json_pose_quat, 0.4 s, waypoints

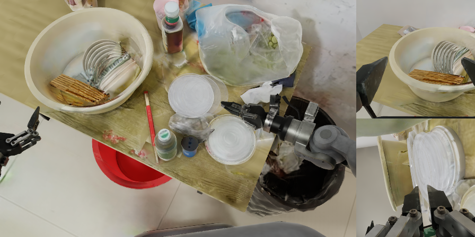R 448 -146 88, 55 79 -25, -15 -20 -97, 12. L 421 349 276, 93 -22 -28, -23 -97 -2, 88. Camera 108 23 962, 34 -4 -94, -11 -99 0
{"right": {"position": [0.448, -0.146, 0.088], "rotation": [0.586, -0.752, 0.240, -0.181], "gripper": 0.012}, "left": {"position": [0.421, 0.349, 0.276], "rotation": [0.064, 0.794, -0.099, 0.597], "gripper": 0.088}}

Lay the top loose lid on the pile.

{"right": {"position": [0.447, -0.141, 0.126], "rotation": [0.587, -0.752, 0.238, -0.184], "gripper": 0.000}}
